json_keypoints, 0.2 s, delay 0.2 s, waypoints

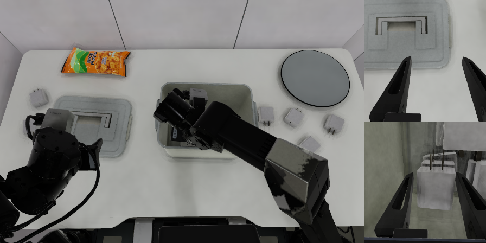R 293 11 80, 35 13 -93, -3 -99 -15, 49. L 238 247 173, 70 -4 -71, -6 -100 -1, 61. Camera 77 27 673, 38 0 -92, 0 -100 0
{"right": {"points": [251.9, -5.1, 191.2, 294.5, 45.3, 85.2, 292.4, -23.1, 74.5]}, "left": {"points": [153.5, 251.9, 258.8, 235.0, 207.0, 173.0, 240.0, 287.3, 173.5]}}

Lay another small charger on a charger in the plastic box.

{"right": {"points": [250.9, -4.3, 194.5, 294.7, 48.3, 89.8, 293.0, -20.9, 77.9]}, "left": {"points": [153.6, 251.5, 259.6, 235.0, 206.7, 173.4, 239.9, 287.6, 174.1]}}
